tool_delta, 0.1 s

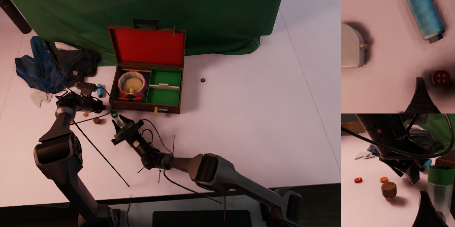R -235 849 361, -66 7 75, 75 8 66, 28. L -345 882 445, 8 92 39, 98 0 -19, 38. Camera 903, -2 91 42, 100 2 0

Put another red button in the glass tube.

R500500500500500500490 L503503509500500501501
